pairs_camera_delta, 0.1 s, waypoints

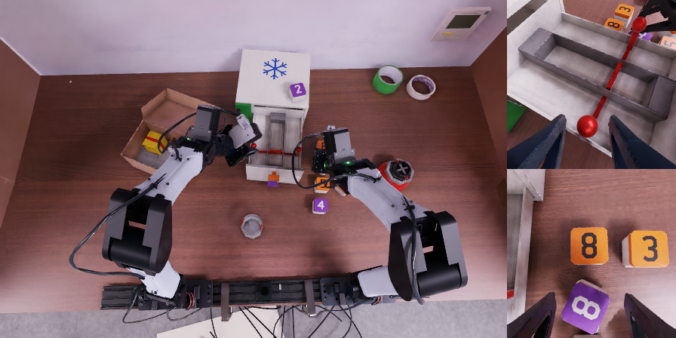R 226 -33 895, 5 -19 98, 100 9 -4, 59. L -4 -68 854, 72 -6 69, 38 86 -33, 37. Camera 894, 0 -36 -93

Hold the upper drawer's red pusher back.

R: position x=+0 y=-33 z=+10 rotation rx=+0.2 ry=-0.2 rz=+0.2 grip=+1 | L: position x=+0 y=+0 z=+0 rotation rx=+0.0 ry=+0.2 rz=-0.3 grip=-1
